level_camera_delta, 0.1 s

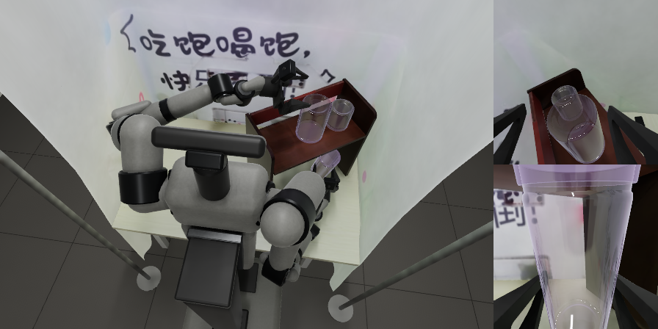R 296 967 615, 13 -26 96, 99 3 -12, 63. L 171 615 652, 97 22 8, 2 30 -96, 89. Camera 1112, 0 84 54, 100 0 0

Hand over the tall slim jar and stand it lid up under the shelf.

R506515528491503501489 L493506498495494503501
